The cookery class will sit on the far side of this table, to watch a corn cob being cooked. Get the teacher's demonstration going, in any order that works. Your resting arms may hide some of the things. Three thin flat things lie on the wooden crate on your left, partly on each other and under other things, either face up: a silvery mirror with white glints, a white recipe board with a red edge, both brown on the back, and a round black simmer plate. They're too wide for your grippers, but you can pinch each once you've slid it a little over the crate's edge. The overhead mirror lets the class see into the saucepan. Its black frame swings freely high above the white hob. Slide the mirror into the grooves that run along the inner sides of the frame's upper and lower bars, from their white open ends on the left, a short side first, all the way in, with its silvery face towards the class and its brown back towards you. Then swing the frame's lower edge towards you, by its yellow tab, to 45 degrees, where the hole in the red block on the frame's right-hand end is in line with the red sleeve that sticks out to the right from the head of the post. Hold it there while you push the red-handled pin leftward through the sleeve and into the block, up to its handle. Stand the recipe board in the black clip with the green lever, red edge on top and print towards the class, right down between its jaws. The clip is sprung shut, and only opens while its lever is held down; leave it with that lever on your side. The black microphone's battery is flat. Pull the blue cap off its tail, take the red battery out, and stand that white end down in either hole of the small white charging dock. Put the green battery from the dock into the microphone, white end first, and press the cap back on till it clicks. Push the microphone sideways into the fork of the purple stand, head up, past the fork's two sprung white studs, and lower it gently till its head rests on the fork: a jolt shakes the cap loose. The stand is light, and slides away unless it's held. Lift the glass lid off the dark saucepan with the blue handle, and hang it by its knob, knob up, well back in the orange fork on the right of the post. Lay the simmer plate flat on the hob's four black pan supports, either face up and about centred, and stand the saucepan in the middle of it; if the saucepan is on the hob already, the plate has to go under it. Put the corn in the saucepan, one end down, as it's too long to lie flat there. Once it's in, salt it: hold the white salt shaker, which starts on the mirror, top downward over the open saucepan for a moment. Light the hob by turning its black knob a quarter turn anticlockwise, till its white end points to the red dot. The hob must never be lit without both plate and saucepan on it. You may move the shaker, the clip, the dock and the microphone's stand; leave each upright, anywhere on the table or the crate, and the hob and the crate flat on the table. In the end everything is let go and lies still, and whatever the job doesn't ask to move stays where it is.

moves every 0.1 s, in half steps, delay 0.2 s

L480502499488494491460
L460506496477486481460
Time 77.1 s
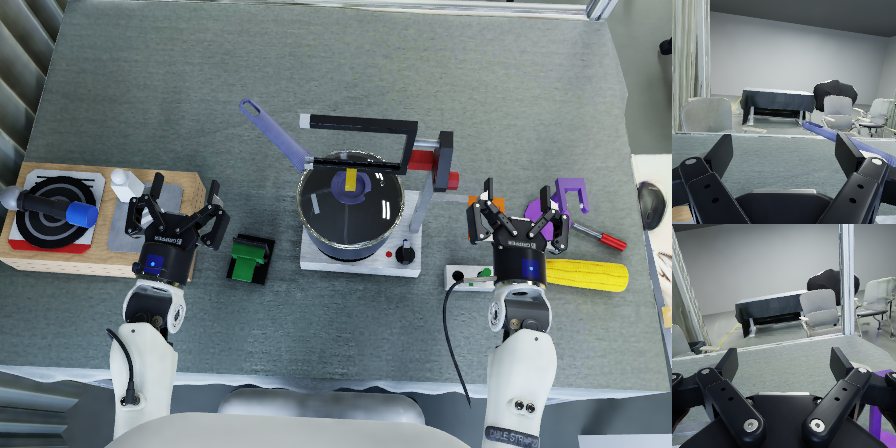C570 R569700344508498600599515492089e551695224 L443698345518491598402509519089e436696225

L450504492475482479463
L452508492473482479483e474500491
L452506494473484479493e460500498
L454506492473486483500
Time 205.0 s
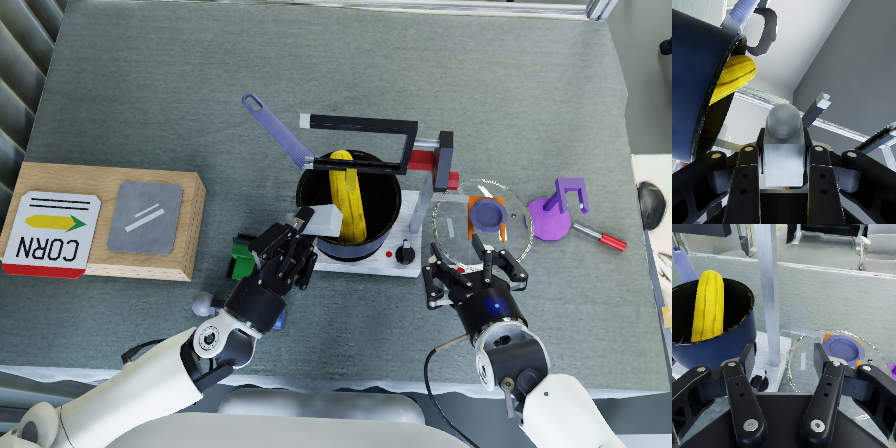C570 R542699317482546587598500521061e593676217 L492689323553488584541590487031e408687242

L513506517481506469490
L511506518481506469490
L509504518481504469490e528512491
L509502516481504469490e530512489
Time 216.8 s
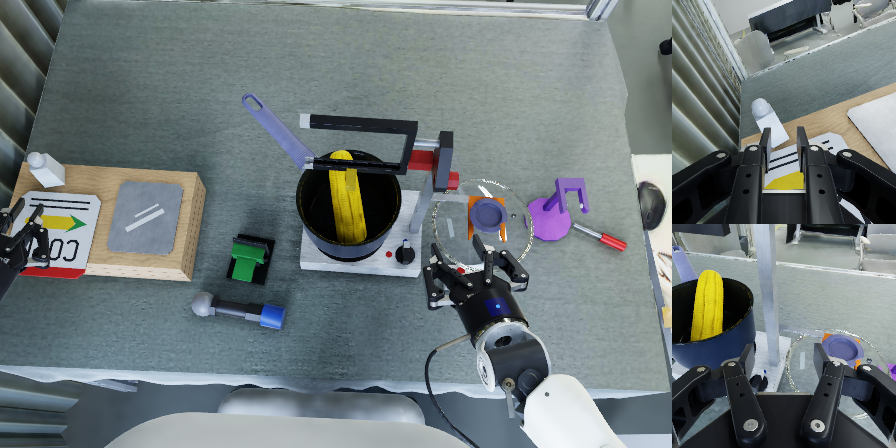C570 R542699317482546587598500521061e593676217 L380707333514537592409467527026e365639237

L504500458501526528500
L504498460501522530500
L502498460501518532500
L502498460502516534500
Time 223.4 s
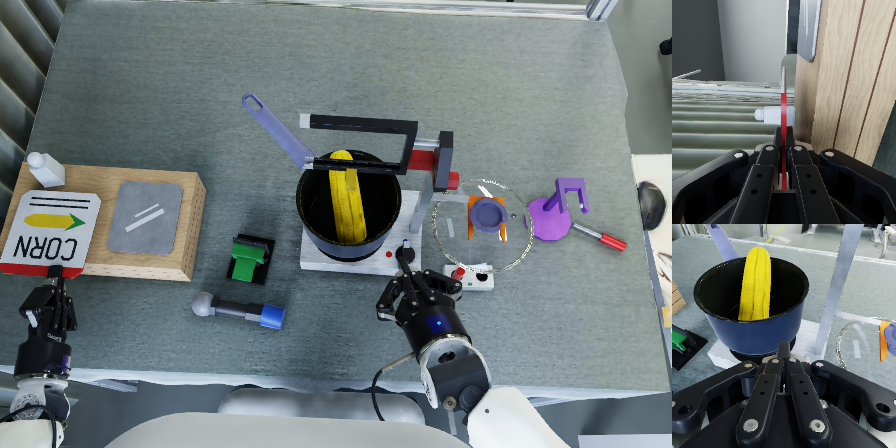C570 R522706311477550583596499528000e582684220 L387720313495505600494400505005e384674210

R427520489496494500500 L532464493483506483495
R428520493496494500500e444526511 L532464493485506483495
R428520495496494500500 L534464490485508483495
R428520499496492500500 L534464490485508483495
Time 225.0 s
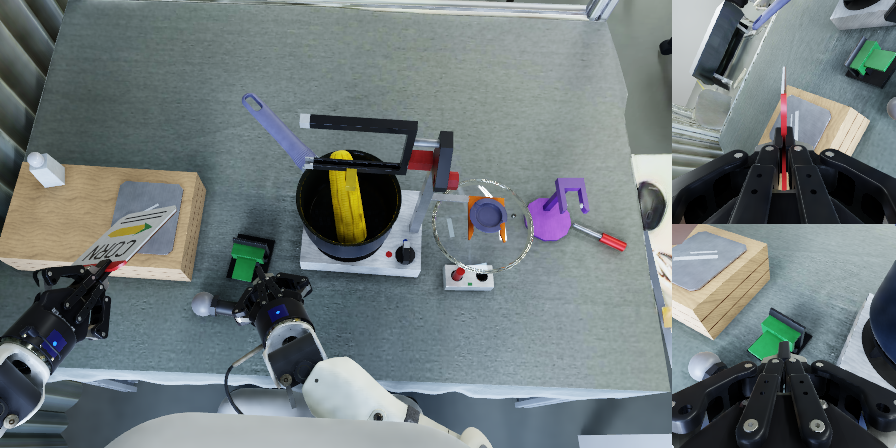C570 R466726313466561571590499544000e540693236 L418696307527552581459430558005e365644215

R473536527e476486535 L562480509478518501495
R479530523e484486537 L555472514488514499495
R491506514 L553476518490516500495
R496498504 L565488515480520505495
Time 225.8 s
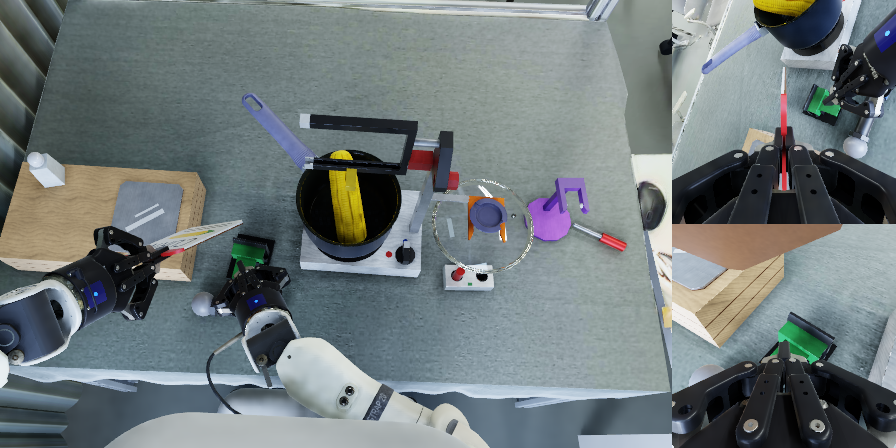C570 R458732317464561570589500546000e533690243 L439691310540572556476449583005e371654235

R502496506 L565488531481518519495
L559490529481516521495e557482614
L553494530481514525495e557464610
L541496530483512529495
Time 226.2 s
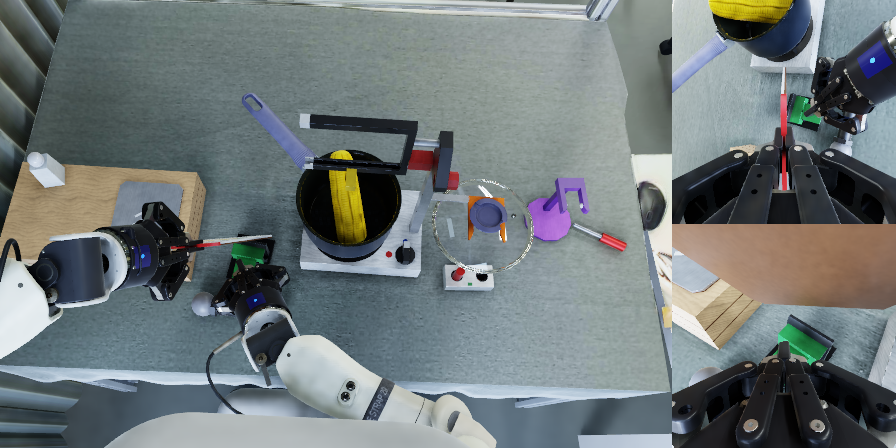C570 R458732318464561571589499546000e534689245 L451692313535586537493463593005e381658255

Re509492518 L539498528485512529495
Re509492520 L535502526485510529495
R502496504 L535504524483510531495e568444577
L523500517491506518495e536442550
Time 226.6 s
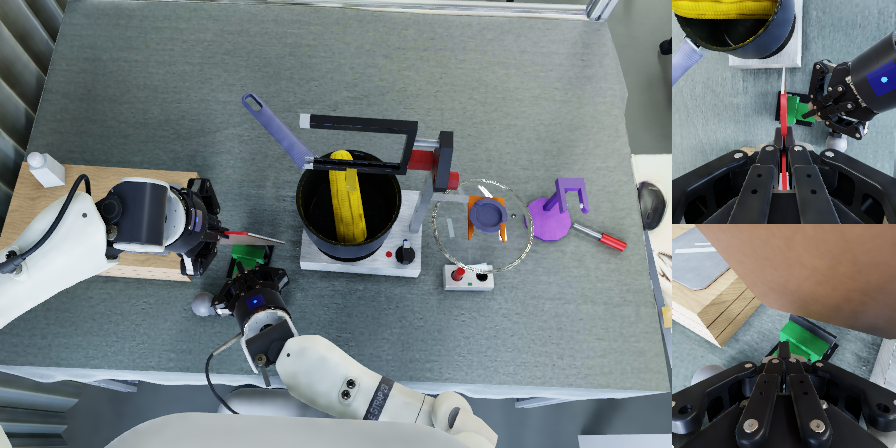C570 R458732317464561570589500546000e534689247 L459693318518596521507477597005e393652273

L513492521497504516495
L513502515491504520495
L521502515491506520495e552458538
L513498511496504510495e527458525
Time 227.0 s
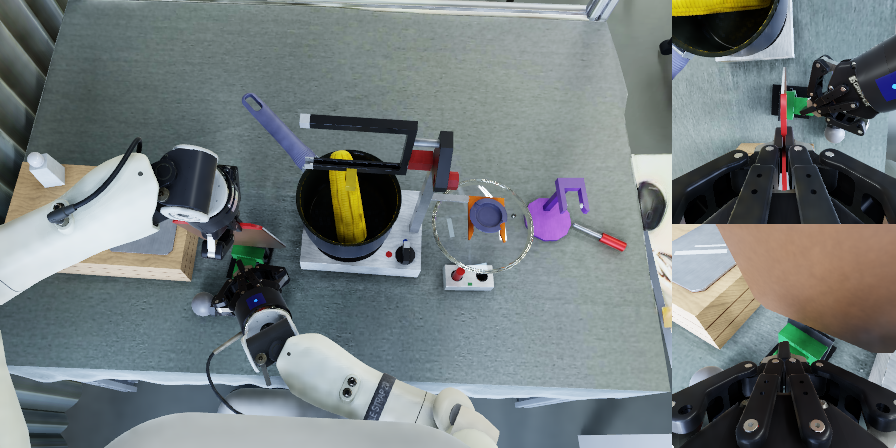C570 R458732317464561570589499546000e535688248 L463694321504599512514488598005e403644283

Re505494514 L507496512498504508495
Re505494514 L506502510495502512495
L512502509493504514495e541464522
L514502509495504512495e541456522
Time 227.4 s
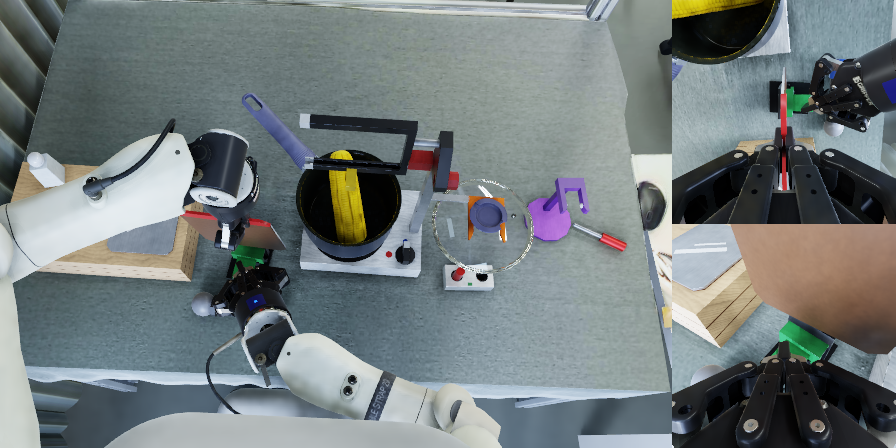C570 R458732317464561570589500546000e535688249 L465695323495600507517494598005e411638288

L511496514497504514495
L506498508496502508495
L504498504
Le502482504
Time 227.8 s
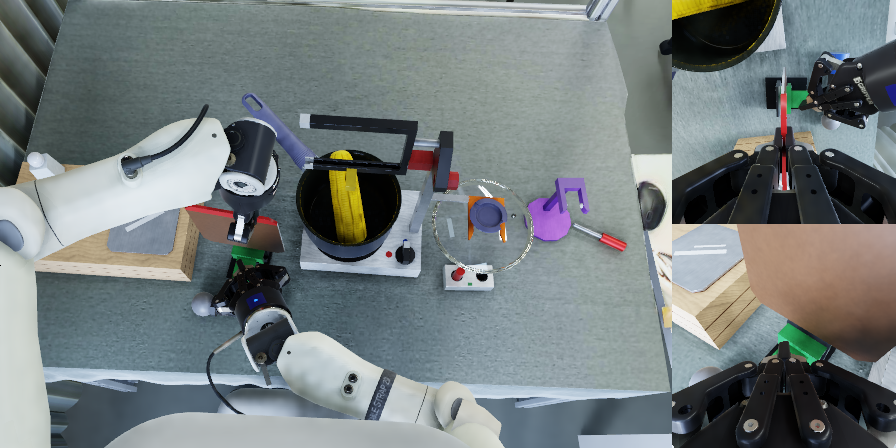C570 R458732317464561571589499546000e535688249 L467695324486599503520500598005e418633292

Le500482502
L498496504
hold
hold
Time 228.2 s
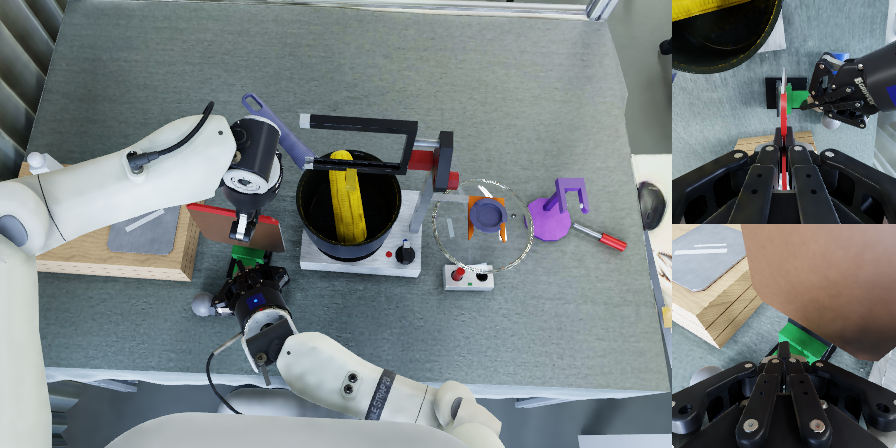C570 R458732317464561570589499546000e535688249 L467695325486599502520501598005e419631293

hold
hold
hold
hold
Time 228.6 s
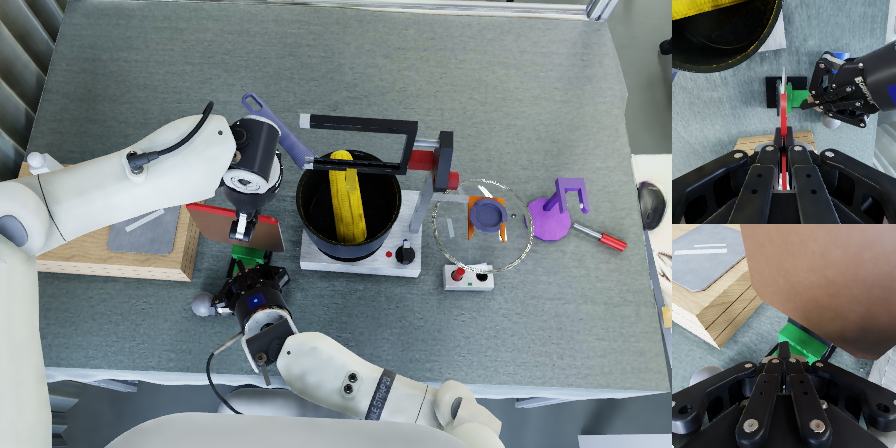C570 R458732317464561570589499546000e535688249 L467695325486599502520501598005e419631293

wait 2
R498512500 L500502500
R498524498 L500504500
R498530492498498500500 L500506500502502500495
R498528490 L500506500e504468504
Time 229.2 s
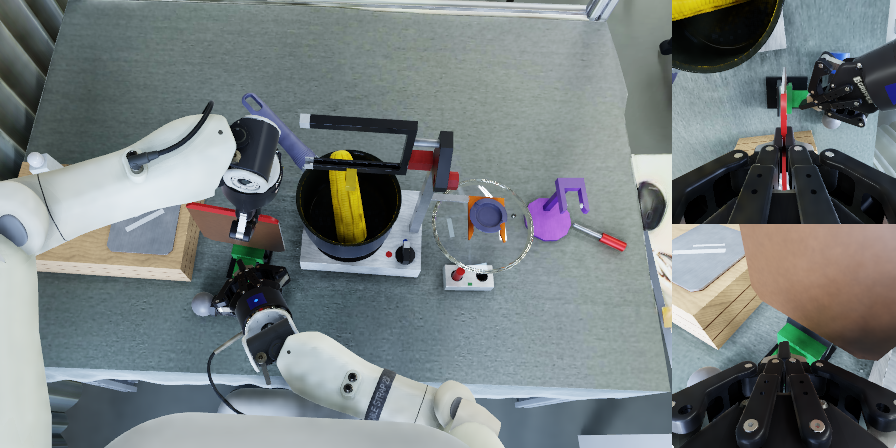C570 R458733318464561571589499546000e535688249 L467695325486599502520500598005e419630293

R498526492 L500508498e506460506
R500528490 L494498506
R502520492 L500502502
R502512494 L502506500502500500495
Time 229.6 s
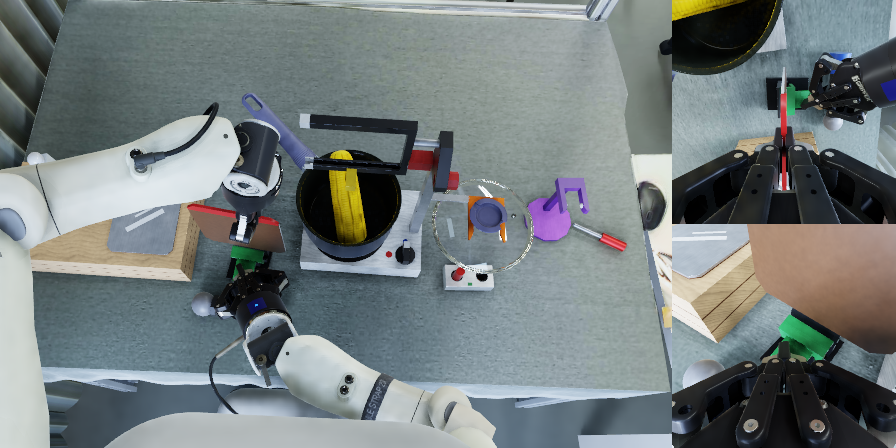C570 R457737317463560571588499547000e534688248 L467697325486599503521500598005e420626293

R502510496e502496510 L500516500e508478504
R502510496e503494512 L500526498e512478503
R506506500 L496522504
R506504500 L500524502
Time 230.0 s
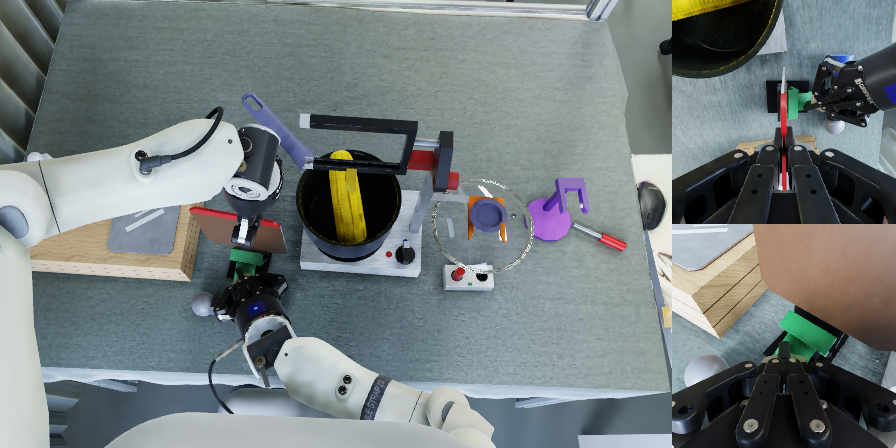C570 R457739316463561570588501547000e533688248 L468699325487599504520499598005e421625293

R506506498 L500530498
R504504498 L500534498
R502504498 L500534498e512508501
L502528498e512504501
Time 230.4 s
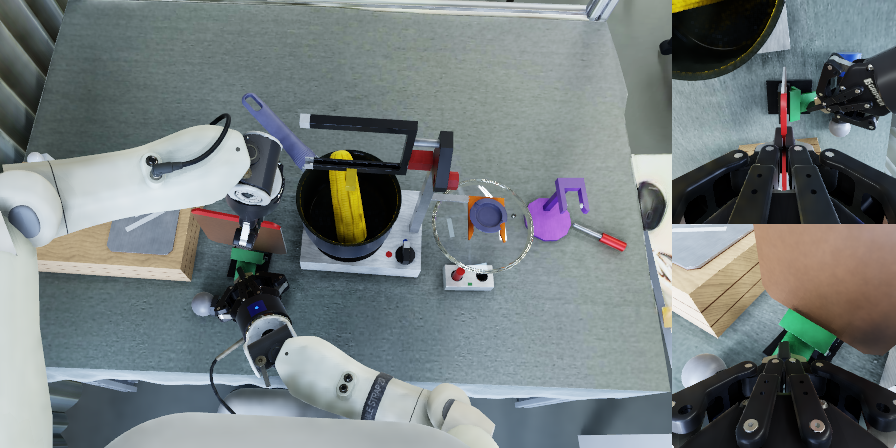C570 R457739316463561570588500547000e534688249 L467704326486599505521498598005e422625294

L500516502
L500514502
L500518498
L500516496
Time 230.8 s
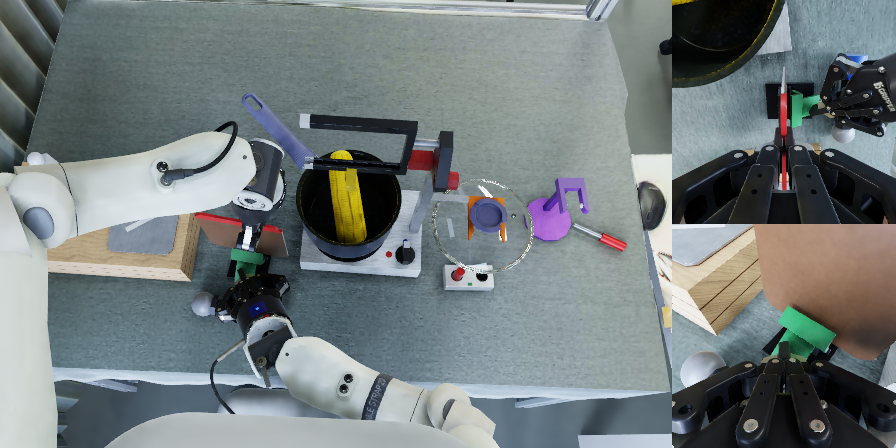C570 R458739316463561570589500546000e534688249 L467708326486599505520498598005e424627294

L500516496
Re500494510 L500516498
Re501494512 L502516498e510498502
L502510498e508494502
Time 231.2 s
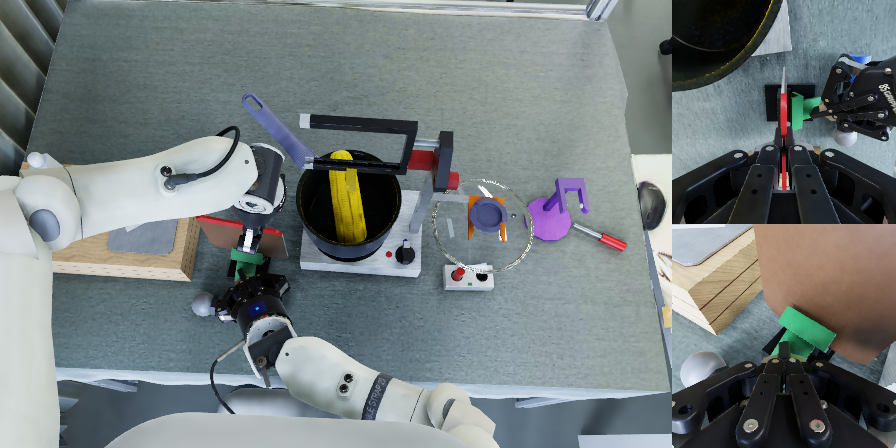C570 R458739316463561570589500546000e534688249 L467711326486599505520498598005e424628294

L500506496
L498506496
L498506496
L498506496
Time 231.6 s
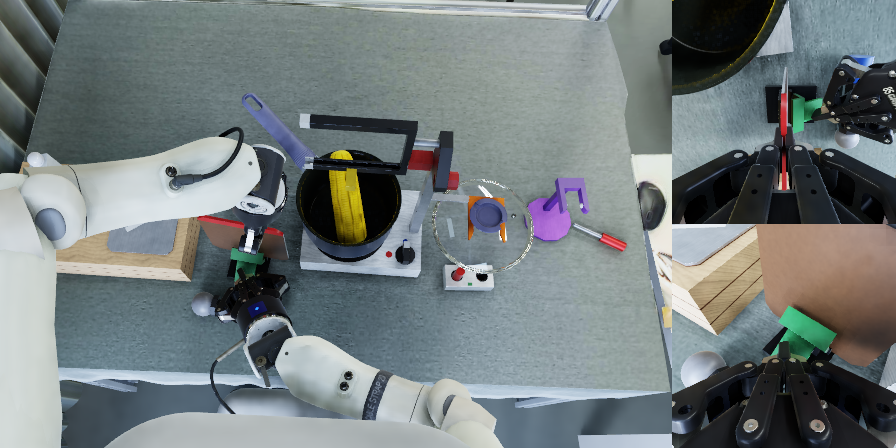C570 R458739316463561570588500547000e534687250 L468712326486599505521498598005e426628294

L498506496
L498506494
L498506494
L500506496
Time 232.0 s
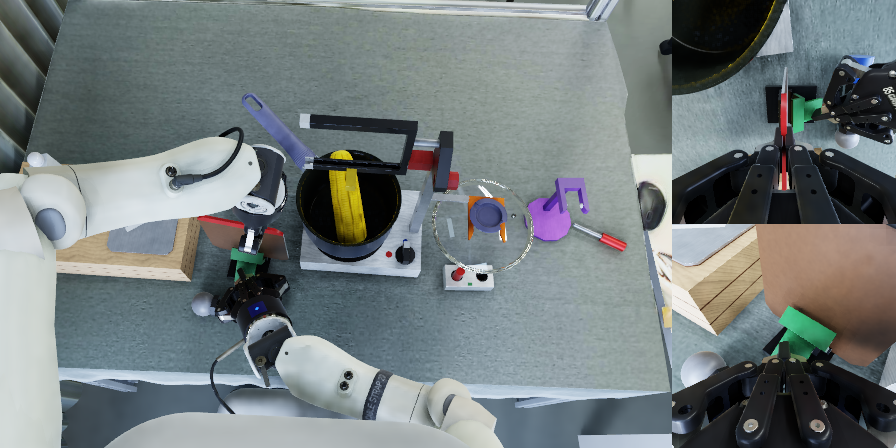C570 R458739316463561570588500547000e534687250 L468712326486599505520498598005e426628294

L500506496
L498506496
L498506494
L498506494
R502490504 L500506494
R504482508 L498506496
R502474510 L498506496
R502470508 L498506496
R498466496 L498506494
R499468486 L498506494
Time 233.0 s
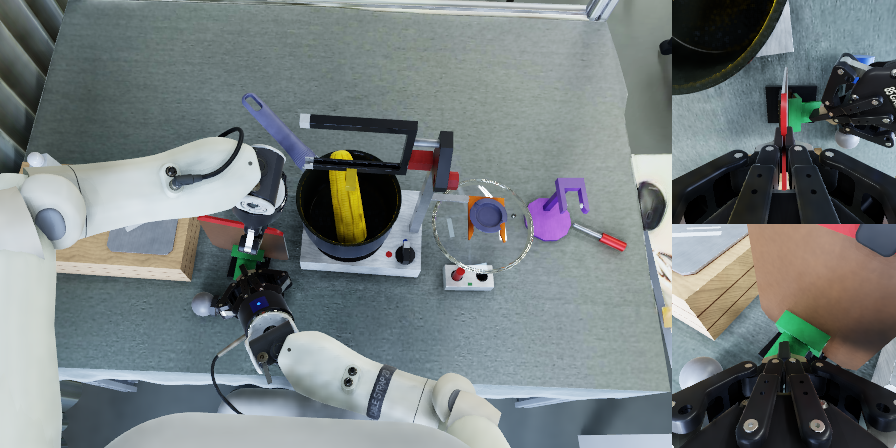C570 R459736317464562570589500546000e536686252 L468712326486599505520498598005e426628294

R509462470500498500500 L500506494498500500519
R520454457 L500506494498500500519e508490502
R516460461e531510481 L498506496498500500515e508488502
R535472472500496494530e537510478 L500498504
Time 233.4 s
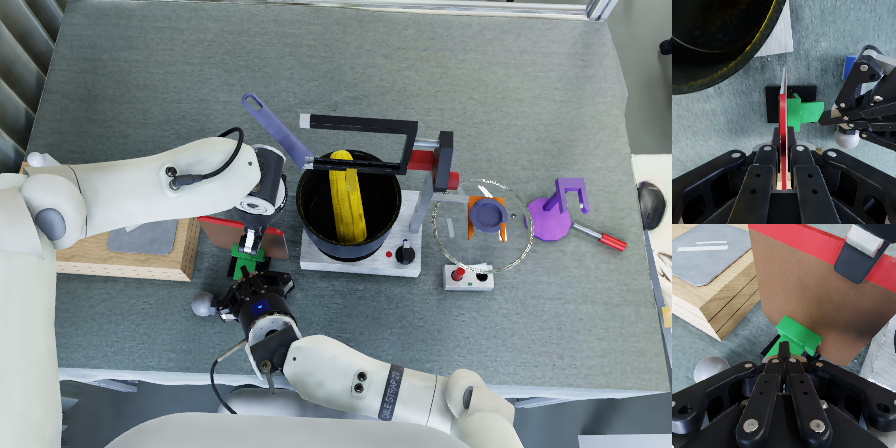C570 R461729313465562570589499546000e541686252 L468712326486599504520499598014e426628294

R553482474496496492530
R549486484498498494523
R550488490498496492506 L502486498
R558486491498494490500e547502478 L504470498
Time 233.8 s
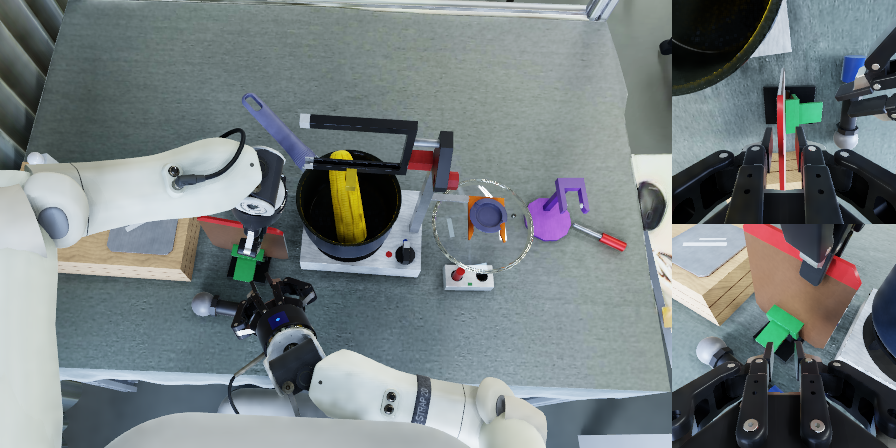C570 R470724308466565569588496547026e550687250 L467713326486599504520499598023e426626294

R570486497497494488500e553502472 L504458502
R548498490496498492500 L502470504
R548494494498498492500 L502480504504502498510
R558490491498496490500 L502486500504502496510e496476500
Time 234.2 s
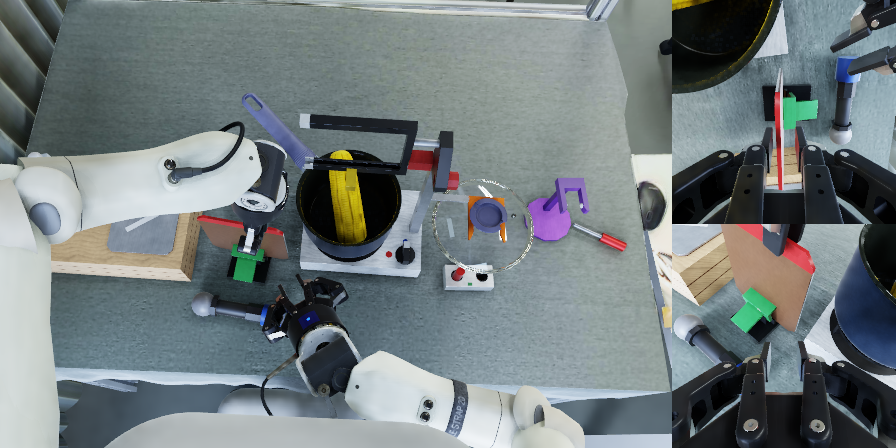C570 R482722306469569566586491550029e560686248 L468707325486599504521499598023e426623294

R570488495497496488500e555486485 L502484500504502496507e494474498
R546490498500496492500e533494484 L498486504
R546496496498496492500 L500492504504504494500
R558496493496496490500 L500494502508506490500
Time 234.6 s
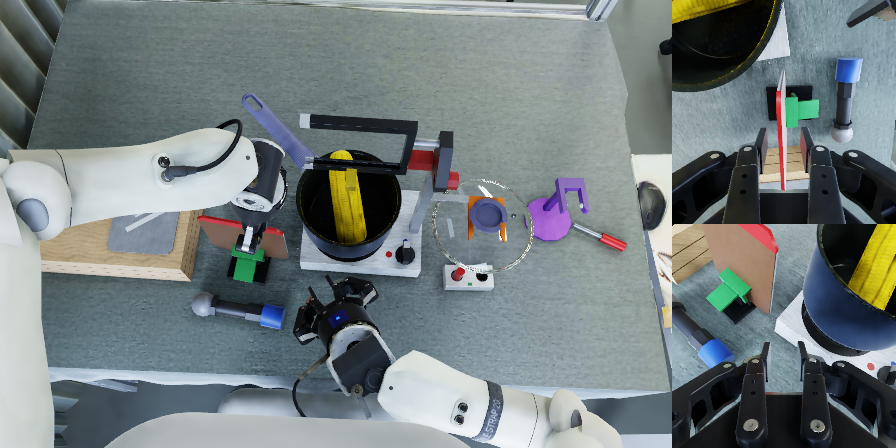C570 R494721305473572564584485552029e570683246 L469705325488599506522497597033e425620294

R572492499497496488500 L500492500507508488500
R546492500500496492500 L500494500504504492500
R548494502500496492500 L500494502506506490500
R558494499498494490500 L502494502511510483500
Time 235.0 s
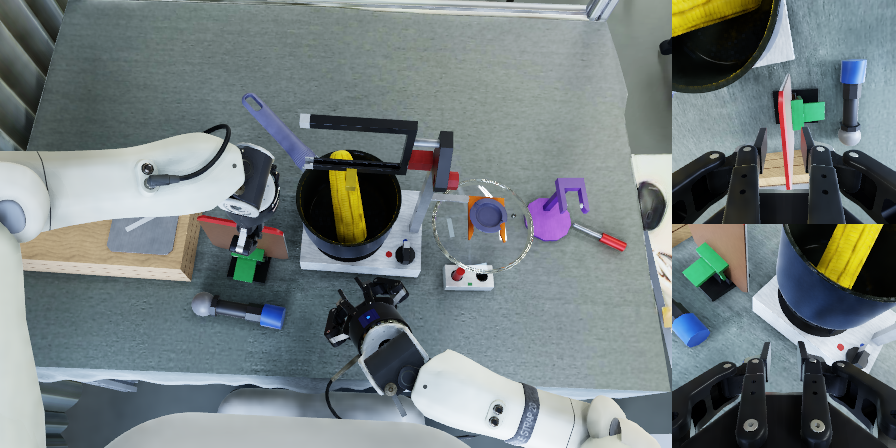C570 R506720305477575562582481554029e579679244 L469703325495599511527491596033e420619293

R572494505497496488500 L500494500511510481500
R546494504500498492500 L498498496505506488500e478488493
R546496506500496492500 L500500498505508488500e480488493
R556498505498494490500 L500494502511512485500
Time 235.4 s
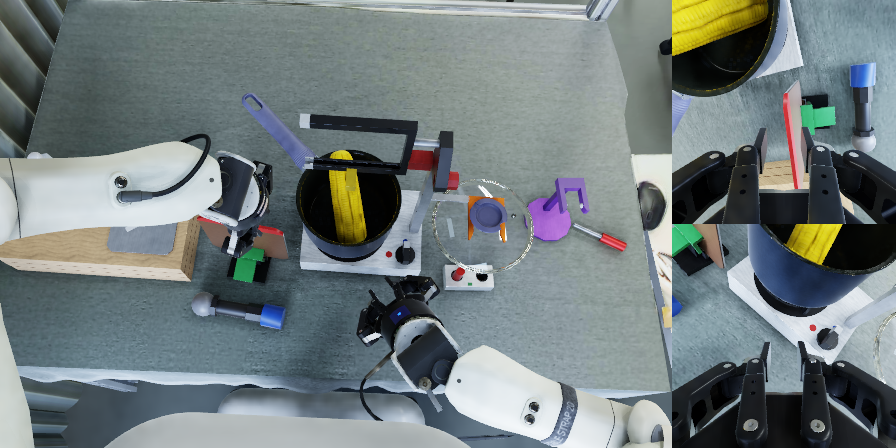C570 R518720305481578559579476556029e587674243 L470702326506598517532482593033e414618292

R572496509497496488500 L496494500511510483500
R546496506498496492500 L498498498505506488500
R546498508500496492500e521484485 L500500498505506488500
R558500509498496490500e525478481 L502498498509510484500
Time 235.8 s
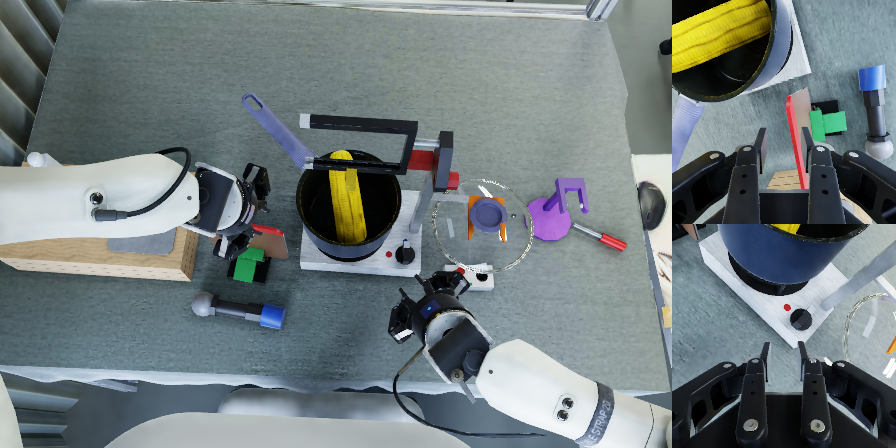C570 R530720305485581557576472559029e595668241 L470701326517596524536472589033e408618289

R574504505495498488500 L498498498509512482500
R548502504498496492500 L498498498505506488500
R548502506498496490500 L500498498506506490500
R558500507498496490500 L504496498509510486500
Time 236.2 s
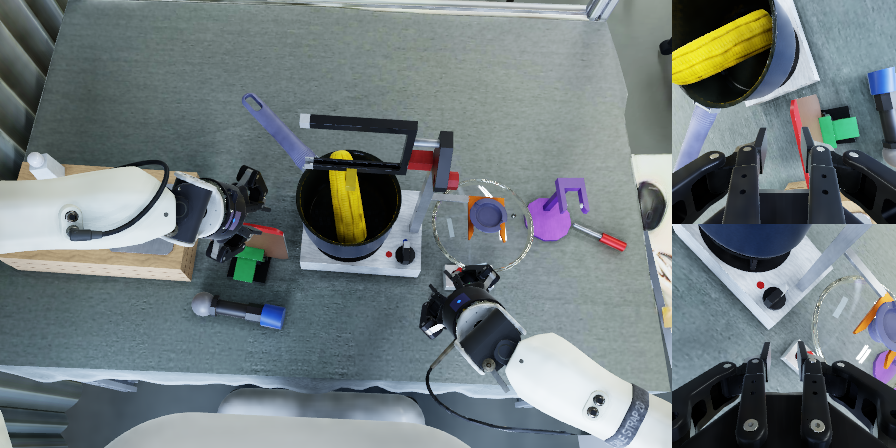C570 R542720307490583555572468561029e600663238 L470701326529592528539462584033e402619287

R571498511497496488500 L500498496511510481500
R548500508498496492500 L498500496505508488500
R546500510500496492500 L498500496505506488500
R558502509498496490500 L502496498511508483500
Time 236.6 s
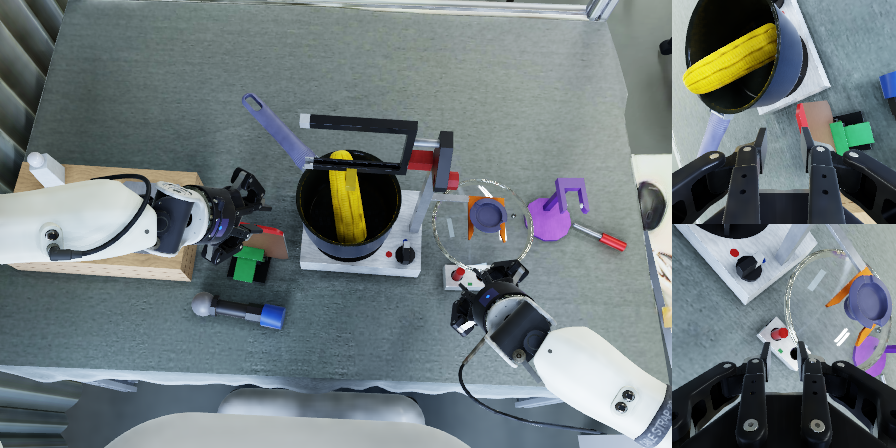C570 R554721308494585553568465564029e604657236 L471700326540586532540452578033e397621284

R571504511497496486500 L502496494511508483500
R546500510500496490500 L502498494506506490500
R547502512498496492500 L504498496507504488500
R557506513496496490500 L506494496511506483500
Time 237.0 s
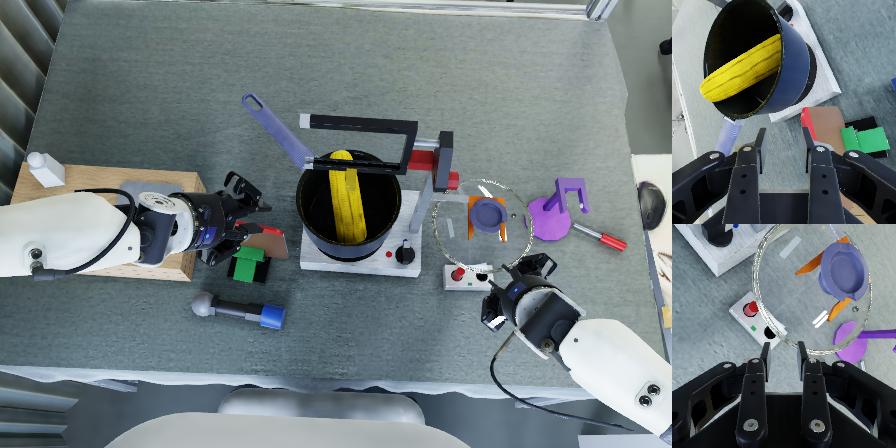C570 R566721310500586551564461566029e607652235 L471699326550579536540443572033e393623281

R571506515497496488500 L504496492511506481500
R542504510498496492500 L502498494507504488500
R545506512498498492500 L504498492507502488500
R555510518498496490500 L510492494513502483500
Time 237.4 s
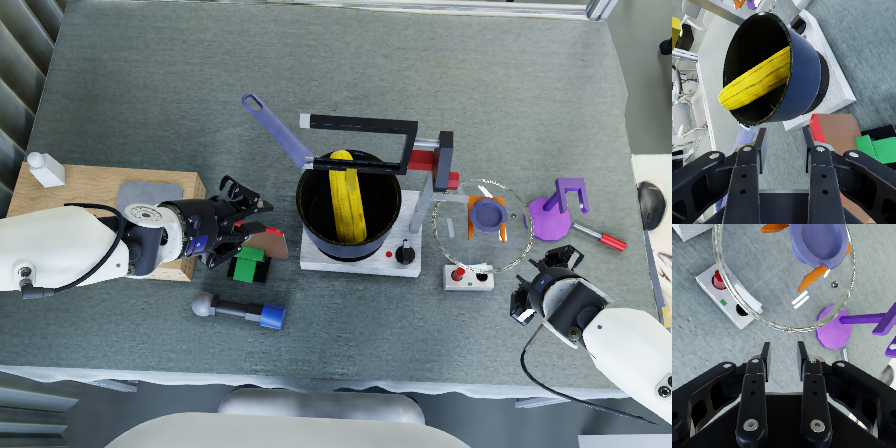C570 R578722312504587549560458568029e609648234 L472697326559570540536433565033e389625278

R567512519495496488500 L510492492513500481500
R543508514498496492500 L506496492507500488500
R543508516498496492500e496508502 L508496490508500490500
R555512518496494490500e494510506 L514492491513498485500
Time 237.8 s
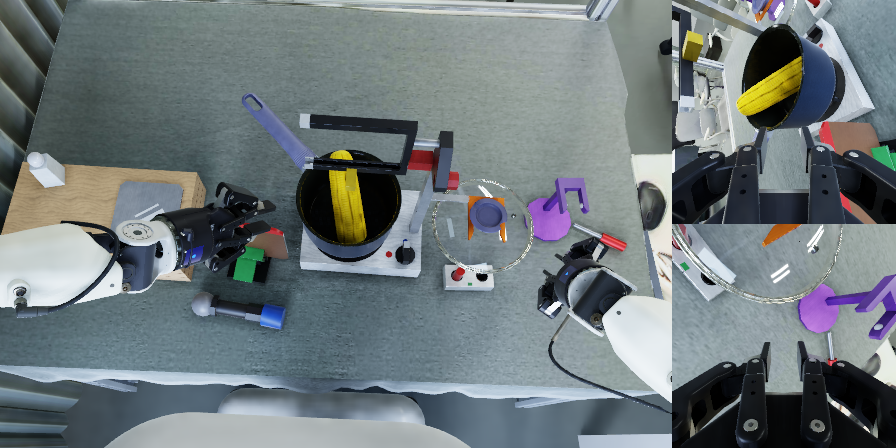C570 R590724315510587548556456570029e609647235 L474695325566559546528423558033e387629276

R563516519496496490500 L514492489515496483500
R539510514498496494500 L508498490507498488500
R537508516498496494500 L510496490507496488500
R551514520498496490500 L514490491513494485500
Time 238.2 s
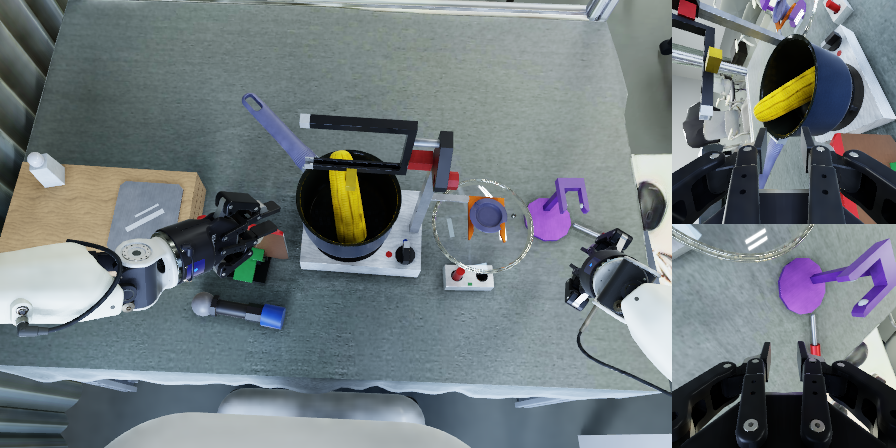C570 R602726318514588546551454573029e609648237 L477693324571548552519416550033e386633274

R561514523497496488500 L517492485513492485500
R537510516498496494500 L513496487508496490500
R535514520498496494500 L517494487512496489500
R547524524496496492500 L522486489519492485500
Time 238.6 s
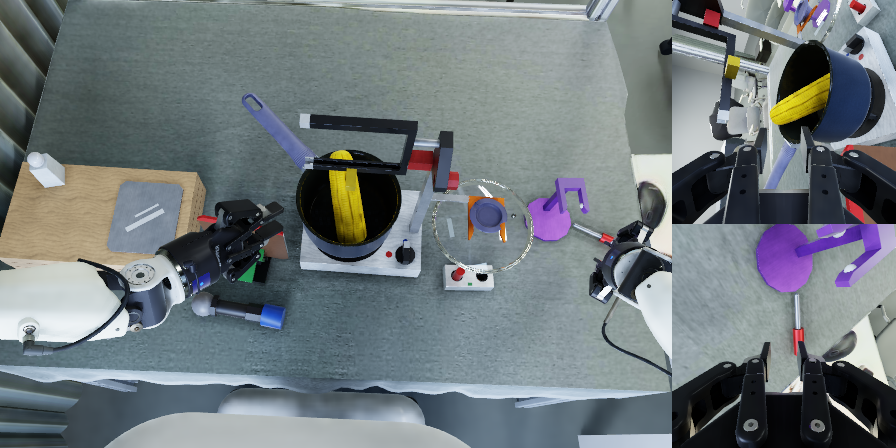C570 R613728322520587545546451574029e607649240 L479691323572536560509410543033e386637274

R543522522496496492500 L521492483515494485500
R525536527 L523492485516494489500
R517554531 L526486489522492489500
R505552528 L525488487518494491500
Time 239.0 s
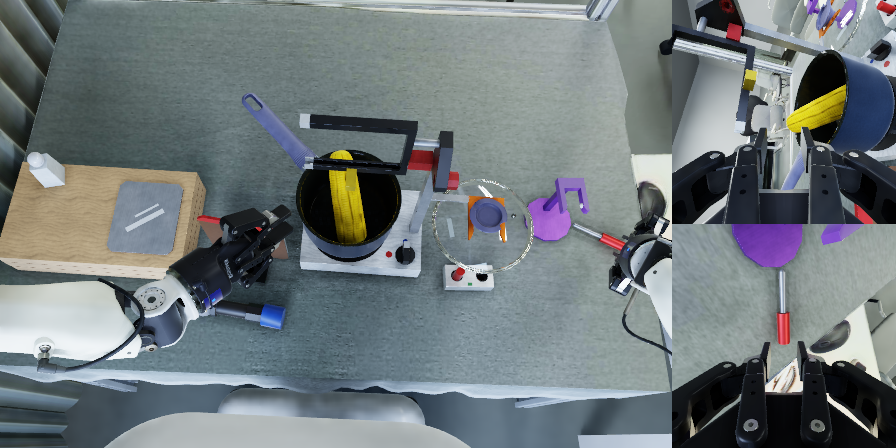C570 R623732326524587544542450576029e603651246 L482687322571521568499405530033e389643274

R497526516 L528490489522492497500
R492508506 L534480492532492501500
R494502500 L542482496530494503500
R492502500 L540486502524494505500
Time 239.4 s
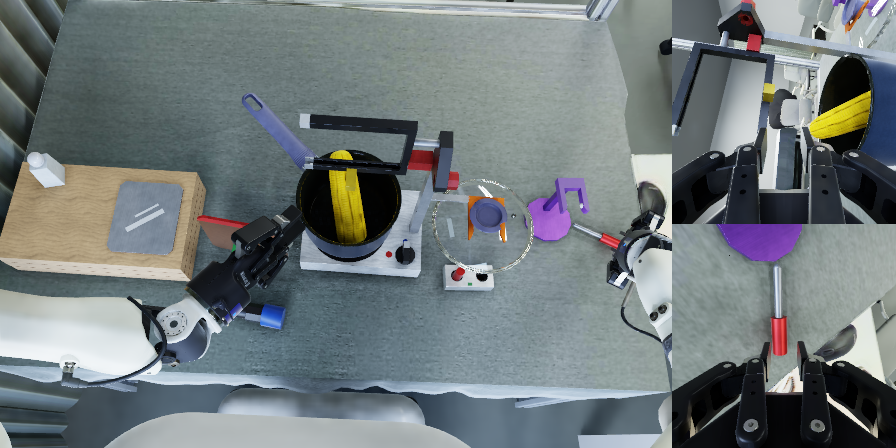C570 R626739330523587544542450576029e597656253 L487683320566504575493401512033e394650275

R492502500 L528492501514496503500
R494502500 L520498507
R496502500 L517502513502500502500
Re502490506 L519498515e512506503
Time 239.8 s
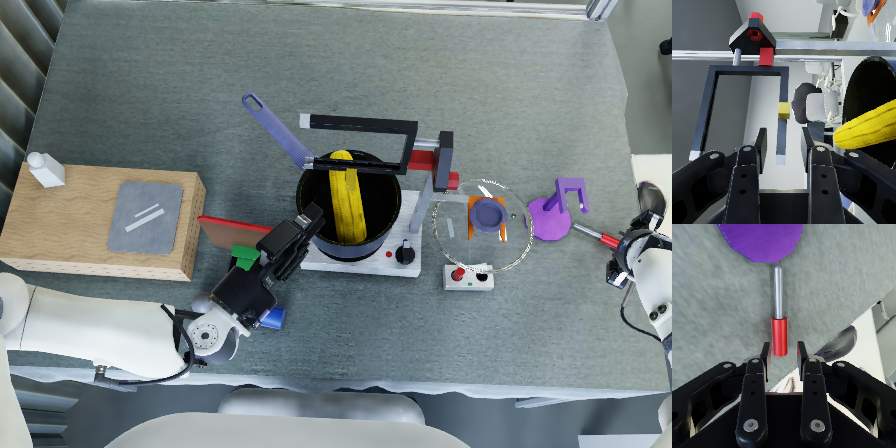C570 R625739330523587543541451577029e597655253 L493680321563494578495400497033e401655277

Re502488506 L517498511
R504496502 L512502509
L512502507
L512500507502502500500
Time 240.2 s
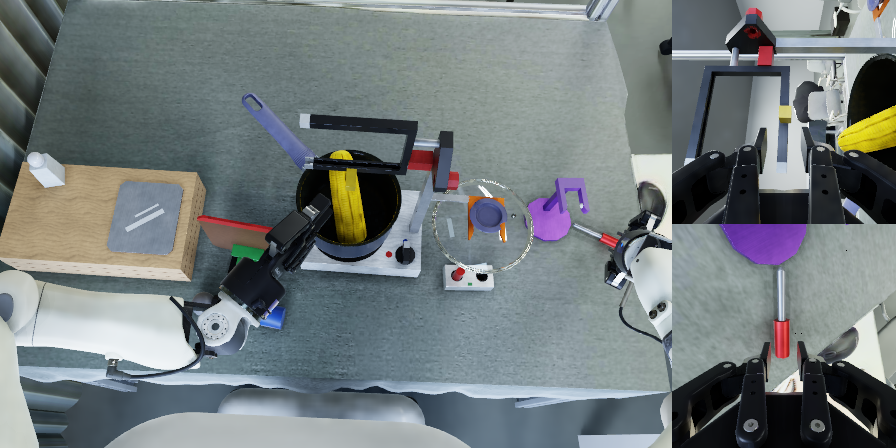C570 R625739330523587543541451577029e597655254 L496680324562494578496400495033e403655278

L514498509
L510498506
L506498500
hold
